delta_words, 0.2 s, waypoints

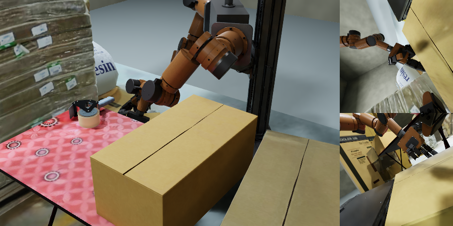R -212 1200 2188, 11 2 -99, 33 -94 2, 150, tips -93 -45 167, -187 -207 105, -162 -230 105, -37 -90 42, -18 -109 36. L -252 1164 1982, -21 17 96, 24 96 -12, 151, tips -97 46 167, -188 209 105, -162 232 105, -37 91 42, -18 109 35. Base. Camera 946, 0 49 87, 100 0 0

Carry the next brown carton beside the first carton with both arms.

R right 1 near 8 tipaway 0t500500500i498500493m498500493r500500499l500500500 L left 1 away 8t501500500i498501494m498501494r500500499 B500500500
